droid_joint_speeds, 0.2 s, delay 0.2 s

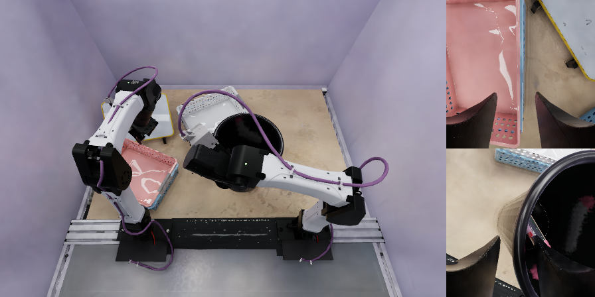R joints 76 95 100 -63 41 20, 183 21 263, 72 23 -65, 54 -77 33, 42. L joints -8 103 100 -88 -31 -71, 317 315 175, 3 50 -87, 89 -41 -21, 48. Camera -110 10 857, 48 -1 -87, 0 -100 0

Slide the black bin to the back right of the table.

[-0.01, 0.02, 0.04, -0.04, 0.00, 0.00, 0.77, 0.00, 0.00, 0.00, 0.00, 0.00, 0.00, 0.49]
